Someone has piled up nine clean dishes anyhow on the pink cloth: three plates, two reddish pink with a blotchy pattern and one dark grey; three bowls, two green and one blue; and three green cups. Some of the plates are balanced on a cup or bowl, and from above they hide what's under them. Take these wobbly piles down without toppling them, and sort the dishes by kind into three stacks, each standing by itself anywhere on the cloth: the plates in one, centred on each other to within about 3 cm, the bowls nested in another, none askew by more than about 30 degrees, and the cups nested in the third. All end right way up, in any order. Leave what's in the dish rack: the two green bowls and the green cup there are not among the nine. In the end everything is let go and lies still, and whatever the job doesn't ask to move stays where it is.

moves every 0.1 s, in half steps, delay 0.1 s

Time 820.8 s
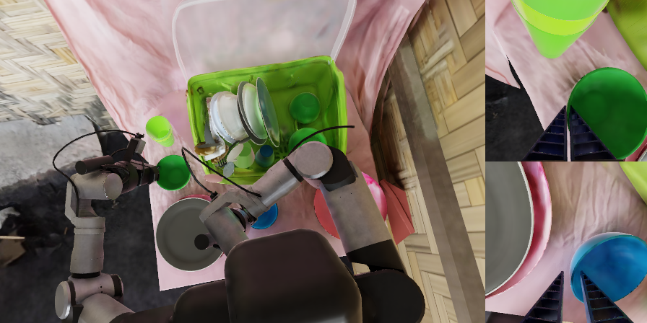C575 R504756264516598514572479566025e541662288 L430756310534584541593477471005e410695218

hold
R496478498 L502484500
R495458493 L502468498
R489436493 L505448488
R489426493498498502500 L512438477
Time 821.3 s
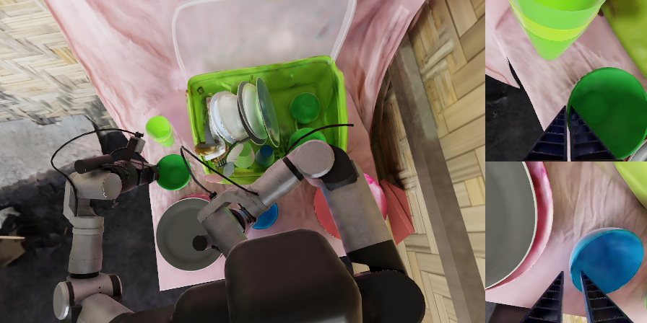C575 R503749263516598513573479565025e542658288 L431750309534584541593477471005e409695217

R510430499494496501515 L522450458
R536440504492496499515 L529464447
R546446502492496497509 L532472441
R550450505490496499500 L532478441
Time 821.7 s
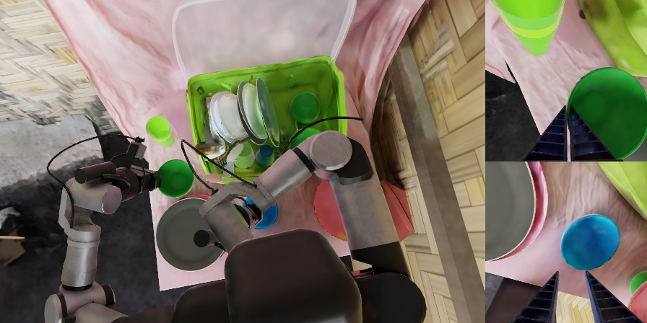C575 R509736263517598508571482568039e548652291 L437742300534584542593477471005e406694210

R556456507488496499500 L532486439
R560460508488496499500 L534490437
R538474504494496499500e544468504 L520494460
R538472504494496499500e540464502 L524494462
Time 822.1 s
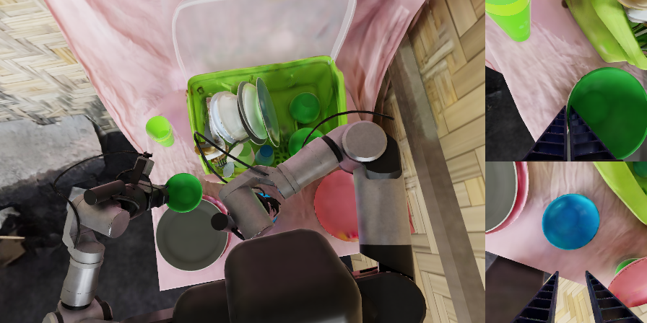C575 R519729264517598501570487570039e561646293 L444739289535584541593477470005e406694201

R552462505492494497500 L531494453
R557456510490496497500 L542494442
R534472505494496497500 L528496463e512512475
R536472505494498497500 L535494471e515516487
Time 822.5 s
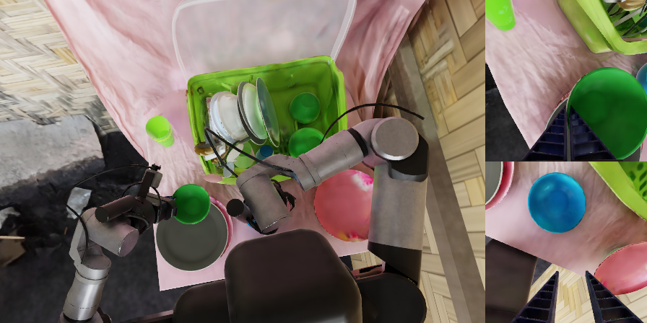C575 R528723265519598496568490573039e570641293 L449738281534584541593477471005e407695196

R552464505492494495500 L547492468
R562458508491494493500e556460485 L562492460
R538474504494496495500e531464489 L541496474
R539480508498498498500 L544496484
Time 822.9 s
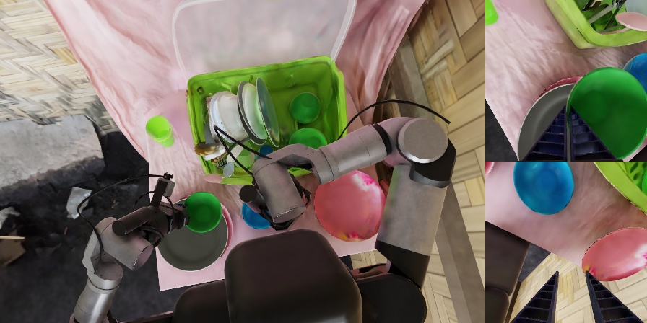C575 R538716265523597490565492576039e579636291 L458737276534584542593477471005e410698194

R558476504494498497500 L555494489
R570472505492498495500 L573490489
R544484502 L547492493
R544490502e543476476 L546494501e502502540
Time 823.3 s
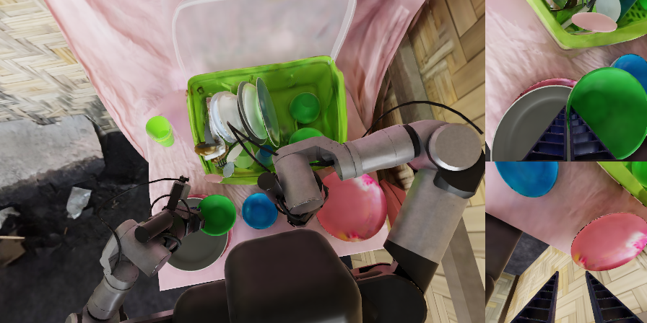C575 R549712266526596487564493577039e589632287 L469736274534584541593477471005e414702199

R560490504e562472464 L555494509e506504559
R574488505 L569492509
R546492501498500500500 L546494504
R548498499496500498500 L546498506
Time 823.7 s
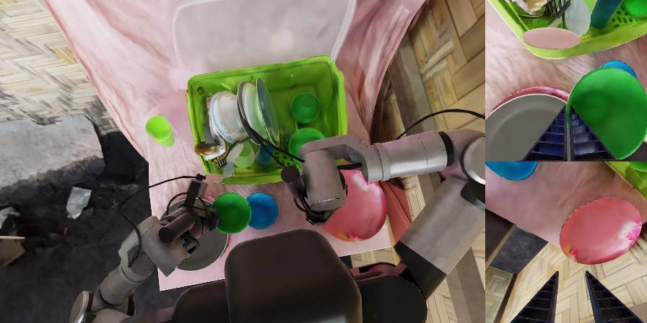C575 R561710267525596486564494577039e602628280 L481734275534584541593477470005e417704210

R562500502494498497500 L555500511e518498562
R568502501492500495500 L565498510e517494570
R548502499 L541500510
R522500498 L534508505
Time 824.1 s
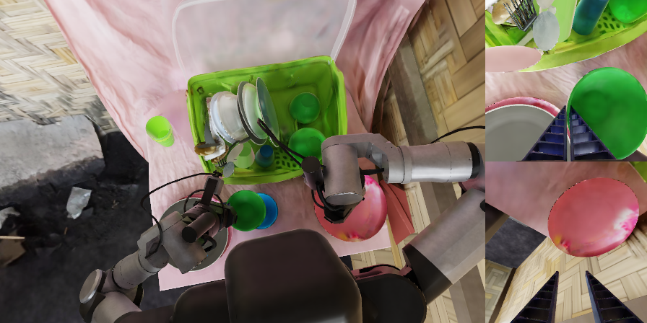C575 R572710268527595483564496577039e609628274 L492734277534584542593477470005e421704219

R506500499 L530514505e509496527
Re496486496 L528514501e501490528
Re496484496 L520512504
L516510502
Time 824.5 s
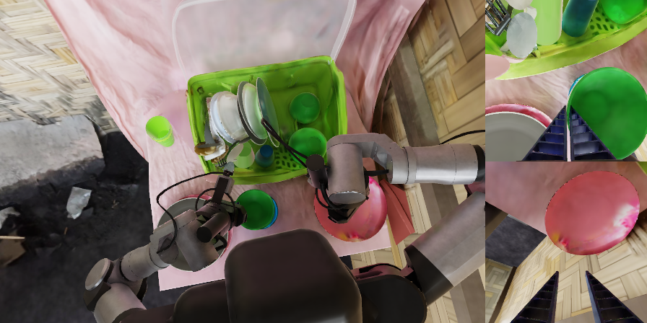C575 R573710267527595482564496577039e610627273 L497737278534584541593477470005e423704224

L514506501
L512506501e496488520
L512506503e494484523
L508506503
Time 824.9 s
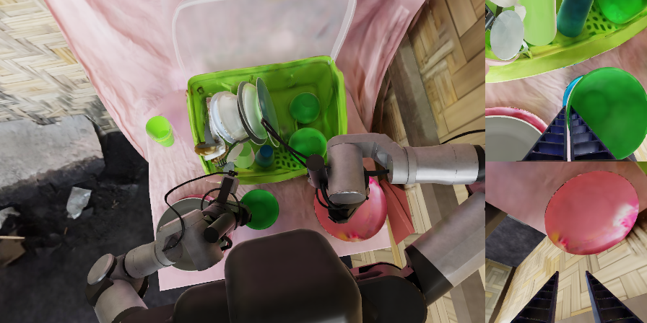C575 R573710267528595483564496577039e610626273 L500738278534584541593477471005e424703226

L508506501
L508504501
L506502501e499492512
Re498490498 Le495490512
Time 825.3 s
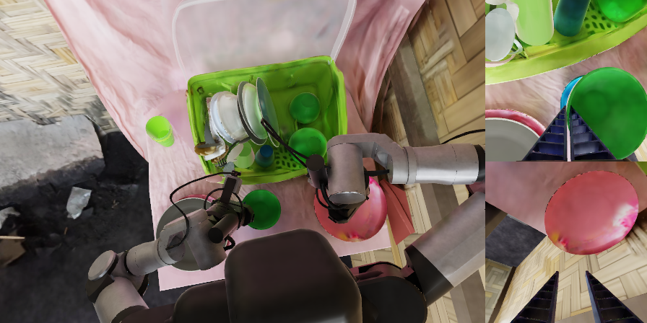C575 R573710267528595483564496577039e610626273 L502739278534584541593477471005e424703228

Re498490498
hold
hold
hold
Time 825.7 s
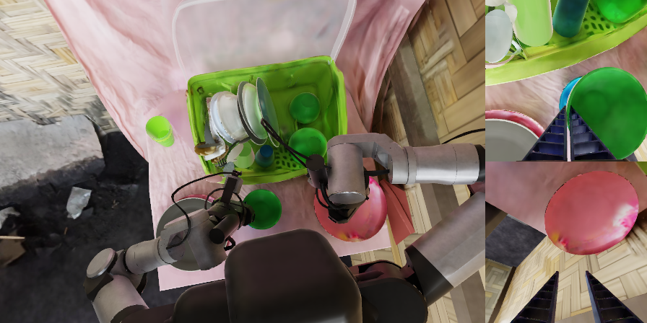C575 R573710267527595483564496577039e610625273 L502739278534584541593477470005e423702229

hold
hold
hold
hold
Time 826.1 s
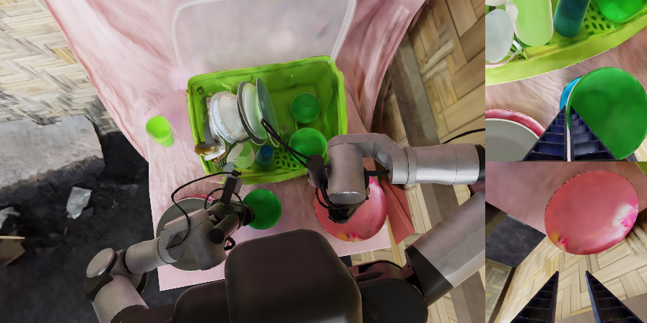C575 R573710267528595483564496577039e610625273 L502739278534584541593477471005e423702229

L496512502501500506496
L496522504501500510496
L498522502501500510496
L498518502
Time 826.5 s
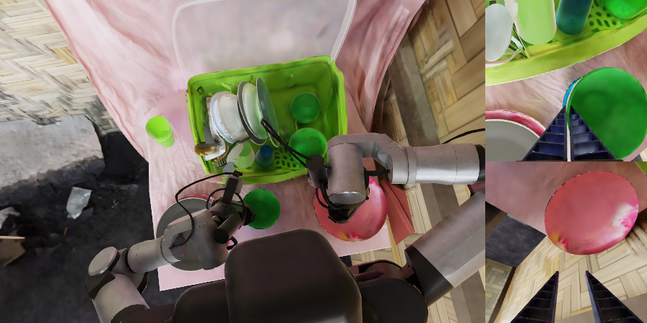C575 R573710267528595483564496577039e610625273 L501742279530586542594482470005e424702230

L500516500e491492507
L500514500e489490507
L498512500
L498512500
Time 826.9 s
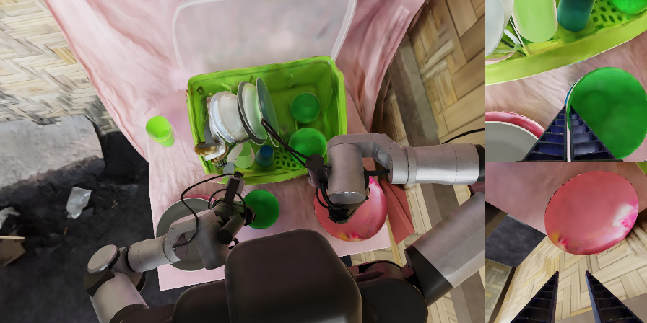C575 R573710267528595483564496577039e610625273 L501745279529586542594483470005e423701230

L498514500500500502496
L498510500
L502506498500500502522
L502504498500500500522
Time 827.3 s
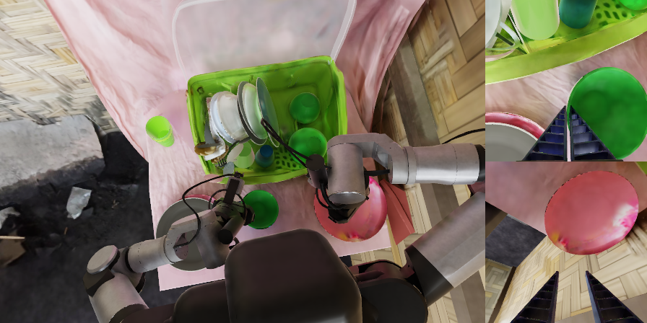C575 R573710267528595483564496577040e610625273 L501747279528586542594484470009e423701230

L500502498500500500516e495494506
Le495492506
hold
hold
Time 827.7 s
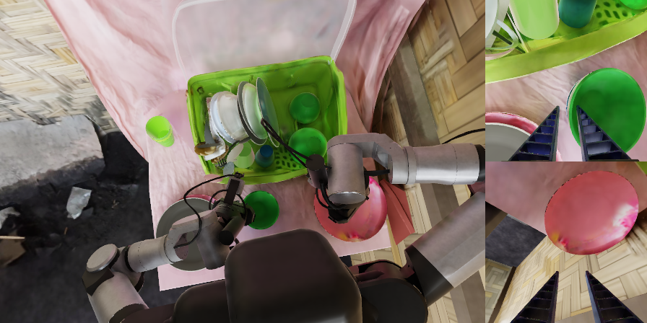C575 R573710267528595483564496577040e610625273 L500747279528586542594484470025e423700231

hold
L503478494
L505456488
L519442488497498490500
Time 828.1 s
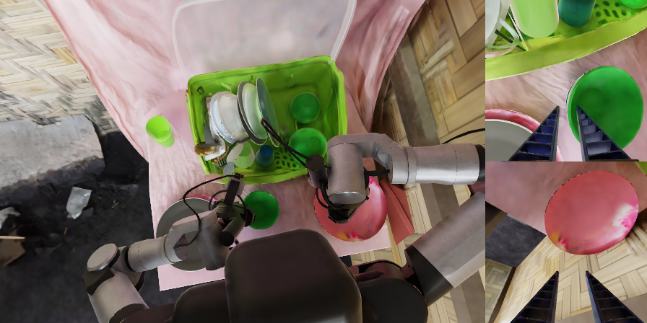C575 R573710267528595483564496577040e610625273 L501744278528586542594484471025e423700231

L529440487492494481500
L549466495482486480500e527494535
L566490500476484482500e546496545
L542502504485490492500
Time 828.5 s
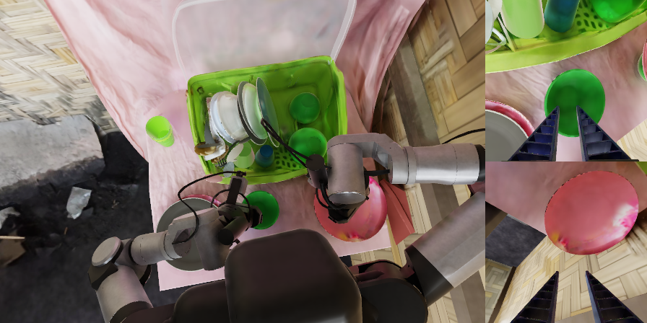C575 R573710267528595483564496577040e610625273 L511736275536587534593468481025e429700237

L541502508484490494500
L559504512477486492500
L551502513483488492500e533484537
L547502515491496485500e504486520
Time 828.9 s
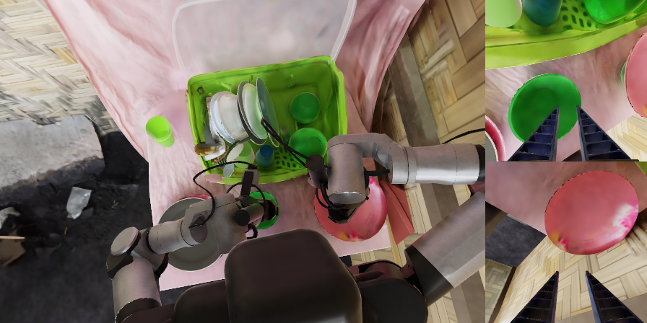C575 R573710267528595483564496577040e610625273 L521736276539588525592461494025e437701242

L559502518498504476500
L549502515498504478500
L554502507496506480500
L566500506496510476500
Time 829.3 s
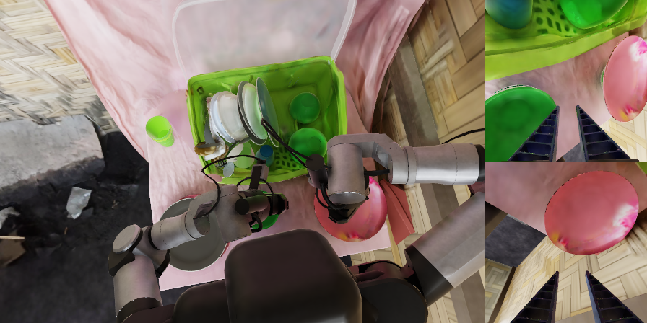C575 R573710267528595483564496577040e610625273 L532736279554581522584447490025e438701242

L556502503496510478500
L543508494494494477500
L546508480491484471500
L542510466489480469500
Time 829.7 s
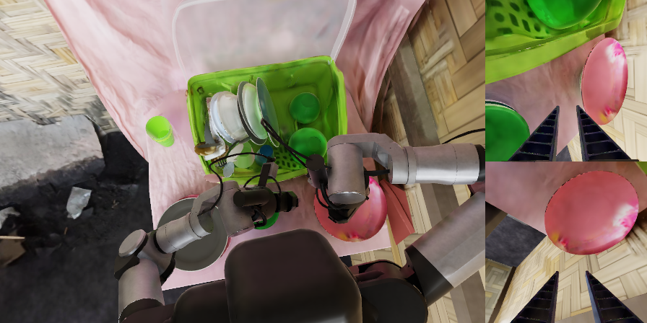C575 R573710267528595483564496577040e610625273 L543737278568570521573432494025e440706236

L531510467491476471500
L526510462491476471500e490532417
L524510460491478471500e490526417
L511510473494486483500
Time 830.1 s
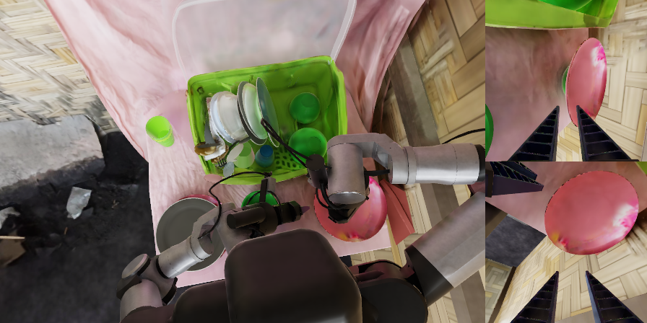C575 R573710267528595483564496577040e610625273 L549738273576558529558419508025e440712222

L509508475495492487500
L510504479497494488500
L509510475495496491500
L506508480497496494500
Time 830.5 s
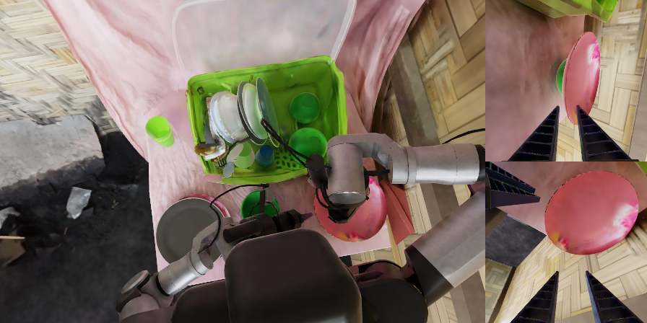C575 R573710267528595483564496577040e610625273 L551739268580551532549414514025e440715212

L504506484497496494500
L503504486497498494500
L503504488498498496500
L505506486498496496500
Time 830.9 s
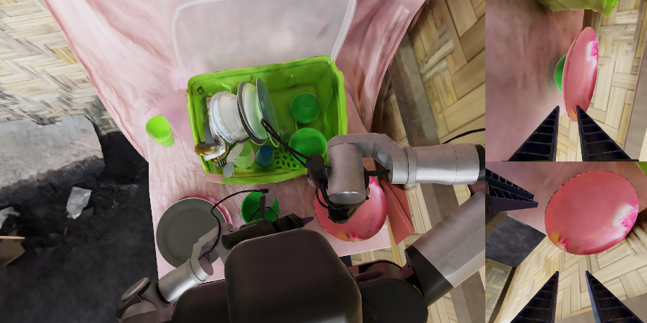C575 R573710267528595483564496577040e610625273 L552740265581548533545412517025e440715208

L505506486497496494500
L505502490e492498499
L500504496e489496509
hold
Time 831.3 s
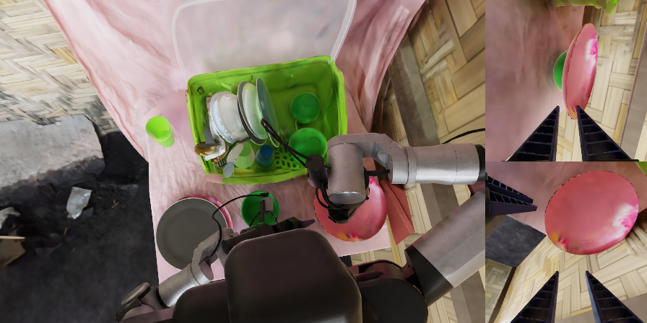C575 R573710267528595483564496577040e610625273 L553740264582546534542411519025e440716206

hold
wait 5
L514510505
L523516510
L522512506
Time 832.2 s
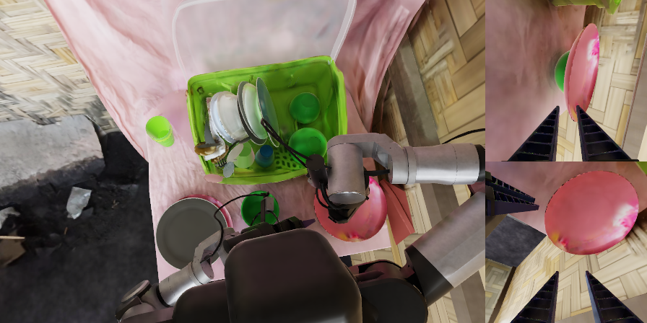C575 R573710267528595483564496577040e610625273 L555742265582546534542411519025e440716207

L518510506
L518508506
L517506508
L516506506e506498519
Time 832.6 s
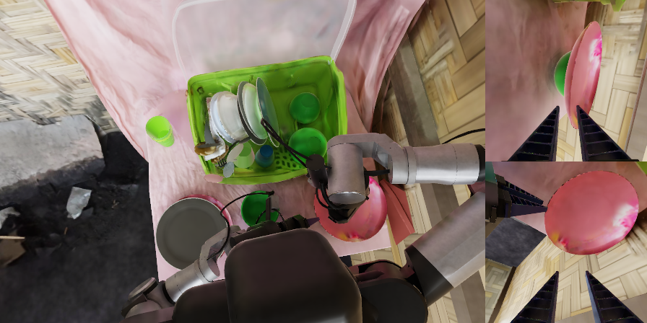C575 R573710267528595483564496577040e610625273 L558744266582546534542411519025e443716209

L514504505e502498520
L512506503
L510506503
L512502503
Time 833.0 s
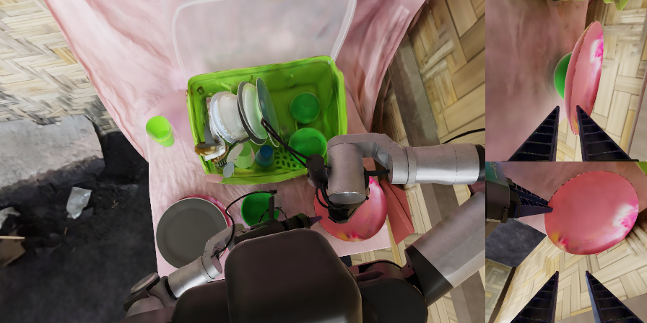C575 R573710267528595483564496577040e610625273 L560746267582546534542411519025e445716211

L508500503502502500475
L506500503502502500475
L504500500500500500487
L504498500
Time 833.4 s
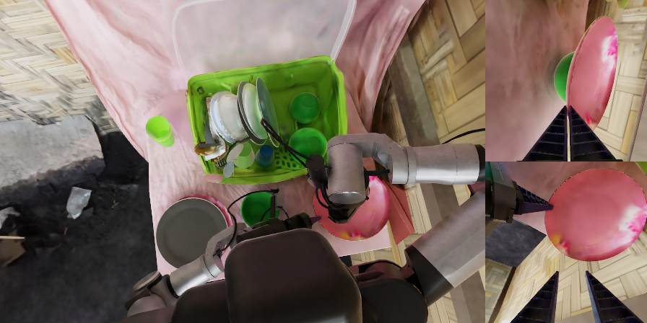C575 R573710267528595483564496577040e610625273 L561746267582546534543411518004e445716212

L502496498e495498508
Le495498508
L502496500
L504496500
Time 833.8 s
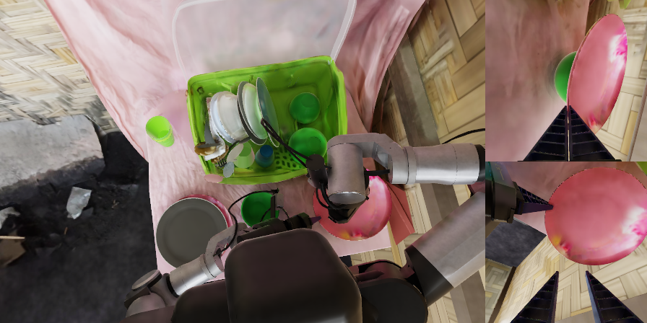C575 R573710267528595483564496577040e610625273 L561747267582547534543412518003e445716213

L502496500
hold
hold
L494482497
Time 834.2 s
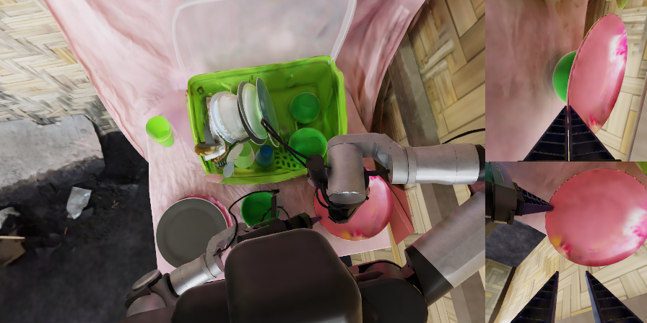C575 R573710267528595483564496577040e610625273 L561746267582546534542411518003e444716213

L489466493
L469460485500502500498
L450466475
L454476479500502500498
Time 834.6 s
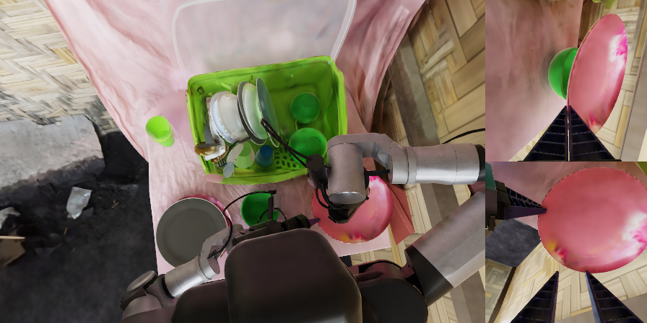C575 R573710267528595483564496577040e610625273 L555739264582546533543411518003e439715212

L452480481
L439484482500504500498
L432484481
L455488490
